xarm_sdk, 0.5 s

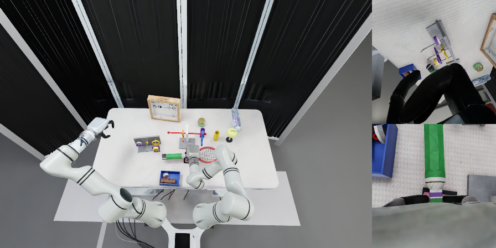R 389 -21 62, 3 50 -86, 100 5 6, 21, tips -15 99 105, -32 120 134, -29 87 77, -41 86 60, -60 81 54. L 428 417 282, 7 -51 -86, 93 -26 24, 44, tips 19 90 118, 42 126 140, 36 84 80, 49 85 63, 64 81 53. Camera -173 -37 1255, 56 2 -83, 3 -100 -1
right.set_servo_cartesian([389.3, -21.0, 62.3, 176.1, -30.1, 94.6])
right.set_gripper_position(173)
right.move_thumb(-14.7, 98.8, 105.3)
right.move_index(-32.3, 119.7, 133.7)
right.move_middle(-28.6, 87.0, 77.4)
right.move_ring(-40.8, 85.8, 59.8)
right.move_little(-59.9, 81.0, 54.4)
left.set_servo_cartesian([427.8, 416.5, 281.8, 164.5, 27.2, 67.0])
left.set_gripper_position(368)
left.move_thumb(18.7, 90.3, 117.6)
left.move_index(42.4, 125.8, 140.3)
left.move_middle(35.6, 84.3, 80.5)
left.move_ring(48.5, 85.4, 63.3)
left.move_little(64.2, 81.0, 53.3)

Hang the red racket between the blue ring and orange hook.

right.set_servo_cartesian([389.7, -21.8, 76.1, 176.5, -30.1, 94.4])
right.set_gripper_position(423)
right.move_thumb(-18.3, 92.2, 115.7)
right.move_index(-32.8, 129.1, 135.8)
left.set_servo_cartesian([427.8, 416.6, 281.8, 164.6, 27.3, 67.1])
left.set_gripper_position(417)
left.move_thumb(18.4, 90.9, 116.8)
left.move_index(42.4, 125.6, 140.3)
left.move_little(64.1, 81.0, 53.2)
